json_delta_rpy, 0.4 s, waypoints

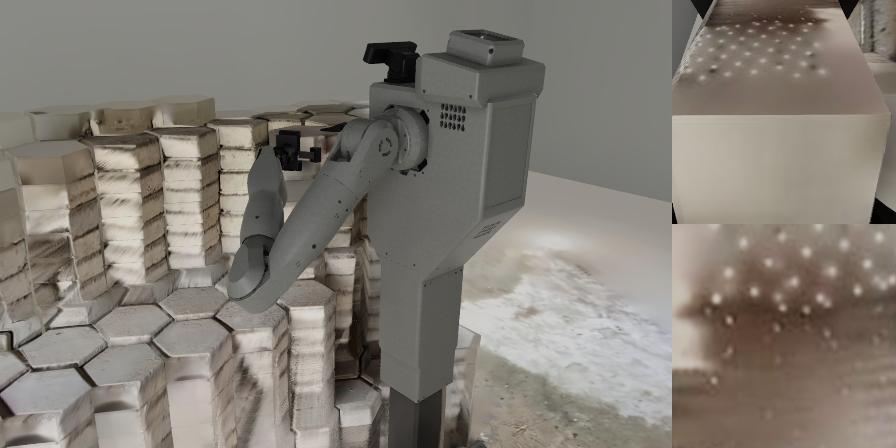R 444 7 1434, 82 57 0, 0 1 100, 74. L 436 118 1434, 56 -82 -3, -2 2 -100, 74. Camera -1037 1148 1836, 73 -59 -34, -63 -78 0

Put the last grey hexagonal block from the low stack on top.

{"right": {"position": {"x": 0.1, "y": -0.4, "z": -6.3}, "rotation": {"roll": -1.2, "pitch": 1.5, "yaw": 0.0}, "grip": 0.38}, "left": {"position": {"x": -2.2, "y": -1.6, "z": -2.9}, "rotation": {"roll": 1.2, "pitch": 0.0, "yaw": -0.3}, "grip": 0.43}}
